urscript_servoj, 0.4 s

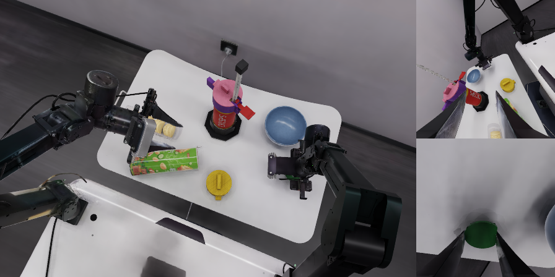R joints 9 113 61 -36 1 -97, 324 -266 20, 0 0 -100, 97 25 0, 52. L joints -20 64 46 -19 52 65, 239 75 287, 16 -91 -38, -88 4 -46, 51. Camera 75 -68 912, 28 10 -95, 34 -94 0
servoj([0.1509, 1.9697, 1.0689, -0.6263, 0.0102, -1.6988]) # right
rq_move(103) # right
servoj([-0.3469, 1.1209, 0.8073, -0.3378, 0.9001, 1.1365]) # left
rq_move(106) # left

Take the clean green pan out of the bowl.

servoj([0.1533, 1.8429, 1.1715, -0.8671, -0.0241, -1.6750]) # right
rq_move(146) # right
servoj([-0.3816, 1.2093, 0.9911, -0.3218, 1.0296, 1.2279]) # left
rq_move(111) # left
